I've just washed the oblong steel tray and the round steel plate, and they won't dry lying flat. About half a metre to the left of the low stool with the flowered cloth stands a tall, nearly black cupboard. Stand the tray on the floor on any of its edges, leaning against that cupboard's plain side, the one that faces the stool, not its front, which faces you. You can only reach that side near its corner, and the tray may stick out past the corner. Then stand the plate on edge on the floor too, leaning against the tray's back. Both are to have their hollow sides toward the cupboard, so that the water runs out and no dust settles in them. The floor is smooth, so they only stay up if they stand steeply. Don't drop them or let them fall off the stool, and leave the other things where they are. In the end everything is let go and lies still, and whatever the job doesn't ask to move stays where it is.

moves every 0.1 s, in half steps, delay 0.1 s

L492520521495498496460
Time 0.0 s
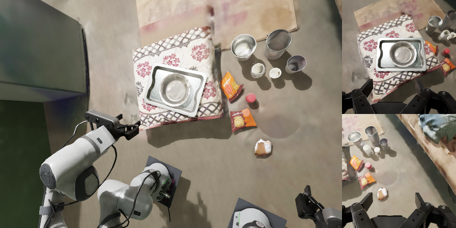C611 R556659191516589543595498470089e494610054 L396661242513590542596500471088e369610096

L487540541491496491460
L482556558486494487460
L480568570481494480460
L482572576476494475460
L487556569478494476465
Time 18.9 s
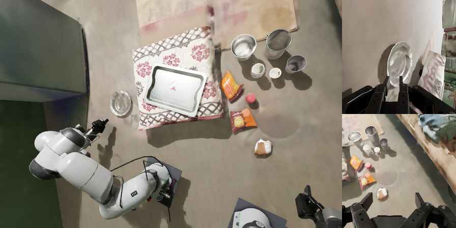C611 R556659191516589543595498470088e494610054 L282756238542557571528418549023e333629207

L498506499
L496506498
L496504498
L496506498
L498506499
L498506499
L498506499
L498504499
L497504501
L497504501
L497502501
L497502501
L496502503
L496500503
L516460517500506500500
L536420530499514502500
L571396551497528501500
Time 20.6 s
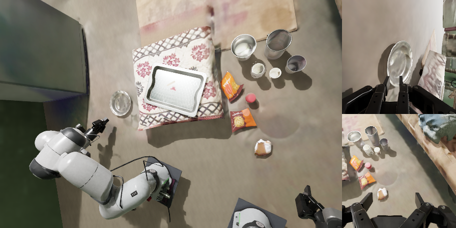C611 R556659191516589543595498470088e494610054 L283756239543557570529418549023e334628207

L599382567497540501500
L610394567497540501500
L608414557497538501500
L599434544497534501500
L575454524497524501500
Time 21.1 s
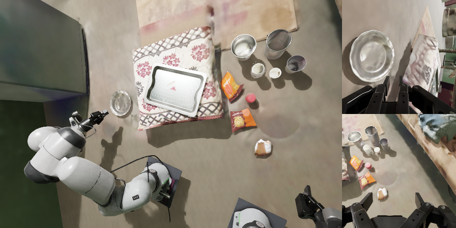C611 R556659191516589543595498470088e494610054 L297740252558559556542419541023e345617208

L570458520497522501500
L573458523497524501500
L581454529497528501500
L571458527499522502500
L574456531499524502500
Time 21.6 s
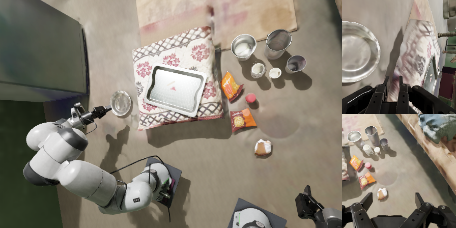C611 R556659191516589543595498470088e494610054 L310734258566561545550421534023e352612209

L577454530499526502500
L585452531497528501500
L569458526497524501500
L571456527498524504500
L571456527498526504500
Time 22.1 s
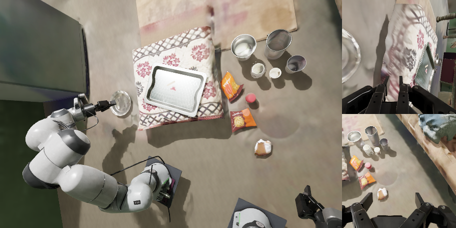C611 R556659191516589543595498470088e494610054 L323728265572561532556421525023e358608208

L579452530498530504500
L565460526498524504500
L569458528498526504500
L570458524498528504500
L578454526498530504500
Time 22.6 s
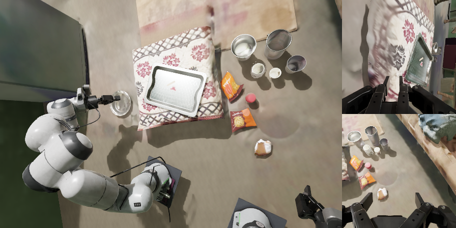C611 R556659191516589543595498470088e494610054 L335722271575563519561422515023e364605207

L568458521496524503500
L570456520497526501500
L575454520497528501500
L582452519497532501500
L570456515497526501500
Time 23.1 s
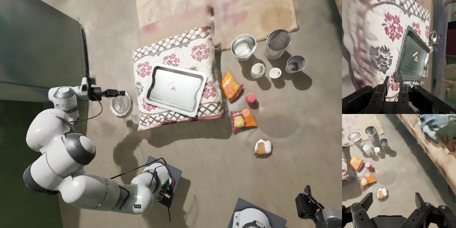C611 R556659191516589543595498470088e494610054 L348717276576565506565424504023e369603206

L574462517497528501500
L577468519497530501500
L585472522497532501500
L569476517496526500500
L559502521496526500500
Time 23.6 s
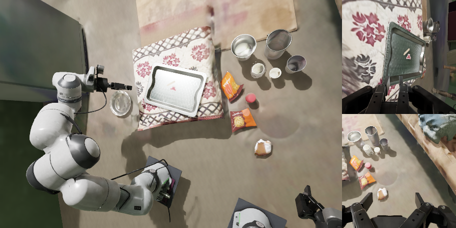C611 R556659191516589543595498470088e494610054 L362712282574566493566425491023e373603207

L548530525496526500500
L543550531496526500500
L533550524496522500500
L519554520496518500500
L506550516498514499500
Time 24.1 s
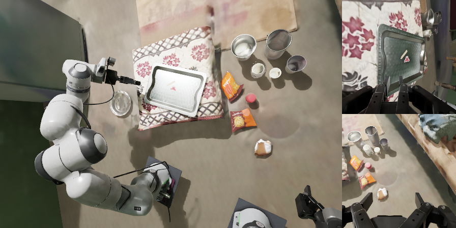C611 R556659191516589543595498470088e494610054 L372718288572567484565426484023e376608213

L496546514499510497500
L495538511501508498500
L497532512502506496500
L498524513502506496500
L500520513503504495500
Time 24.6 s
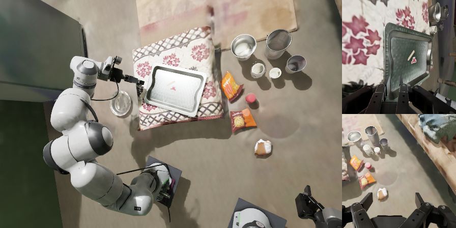C611 R556659191516589543595498470088e494610054 L372726290570568479566427483023e376614218

L500518513503504495500
L501518512503502495500
L501518512503502495500
L501514512504502495500
L501508512505502494500
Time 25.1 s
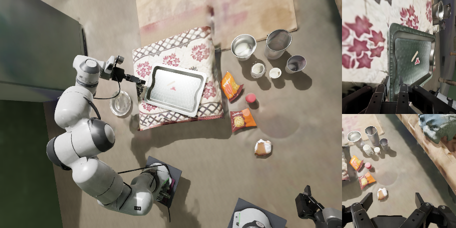C611 R556659191516589543595498470088e494610054 L372729291570568478566427483023e376617220

L502502510505500494500
L500500509504500495500
L501500507504500495500
L501500507504500495500
L502500505
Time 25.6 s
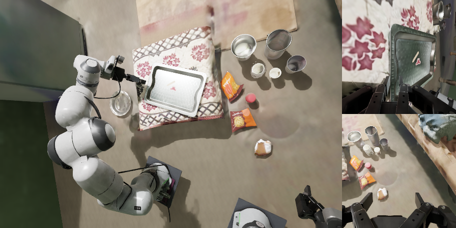C611 R556659191516589543595498470088e494610054 L372730292570568478566427482023e375617221

hold
hold
hold
hold
hold
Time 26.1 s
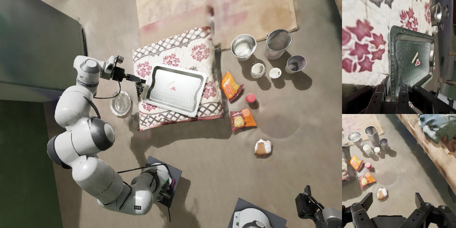C611 R556659191516589543595498470088e494610054 L372730292571567479564426481023e374618221

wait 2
L504504497
L508508497498502499500
L512514497
L513516495
L510512498
L504514500
L502516501
L499516502
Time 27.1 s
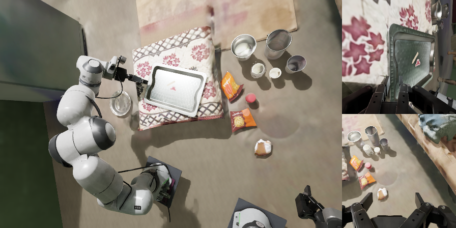C611 R556659191516589543595498470088e494610054 L374732292572566478563425481023e375619222

L499518502
L499518502
L499518502
L499516502
L499516502
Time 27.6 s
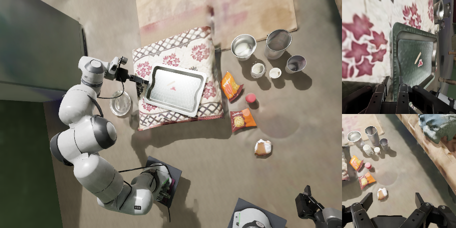C611 R556659191516589543595498470088e494610054 L374735291572566478563425481023e375620223

L498516504
L499518502
L500500500
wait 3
L510500498
L518500495
L521500492
L525500490
L527500486
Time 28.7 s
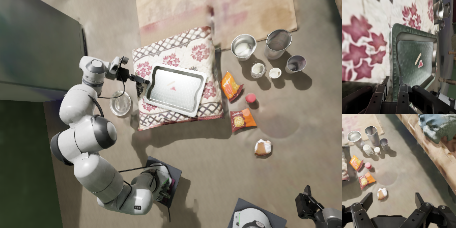C611 R556659191516589543595498470088e494610054 L376736292572566478563425480023e375620223

L528500482
L528502482
L529502481
L522502482
L519502483
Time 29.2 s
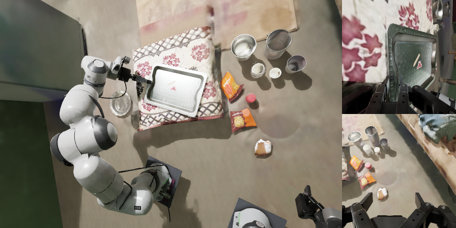C611 R556659191516589543595498470088e494610054 L378736292572566478563425479023e376619222

L517502484
L517500484
L515500483
L514502484
L510502489
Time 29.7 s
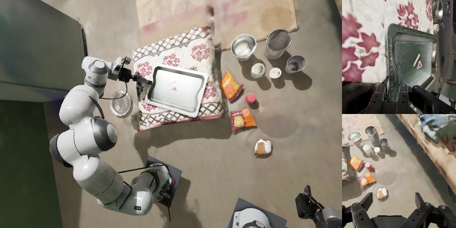C611 R556659191516589543595498470088e494610054 L380736291572566478563425480023e376618222

L504500491
L503500495
hold
hold
L498500499498500499476
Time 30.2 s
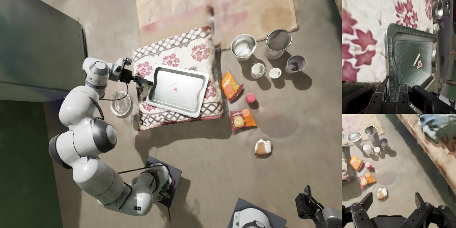C611 R556659191516589543595498470088e494610054 L381736290572566479563425480023e377617221

L498500499498500499476
L497500501498500499478
L496498505500500500486
L496496505500500500486
L496496505500500500486
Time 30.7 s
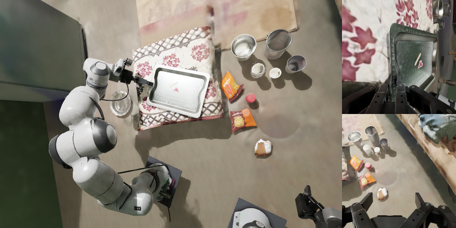C611 R556659191516589543595498470088e494610054 L381736289572566478563425481014e377617221

L496496505
L496496505
L496496505
L496496505
L496482505
L496466503
L500434500
L507404494
L515372487
L525350481
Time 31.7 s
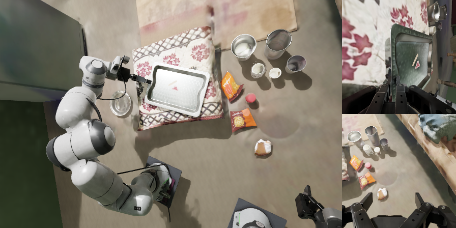C611 R556659191516589543595498470088e494610054 L381728291572566480563425482012e377614218

L538342471498504499489
L548340463498504499490
L538390461498502499492
L525438461497502501493
L513478464497502501494
